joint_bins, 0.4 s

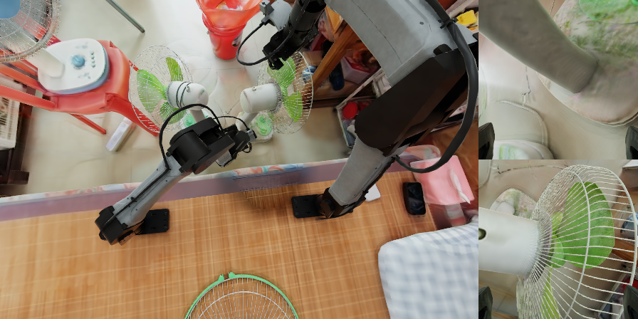R joints 17 121 116 -70 8 -21, 454 -189 498, 29 -6 -96, 56 -80 22, 91. L joints -53 166 77 45 -25 27, 360 -60 128, 73 -27 -63, -67 -45 -59, 92. Camera 61 0 901, 20 -7 -98, -9 -99 5

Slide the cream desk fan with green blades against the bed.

117 114 120 121 123 127 240 126 137 136 142 123 117 238
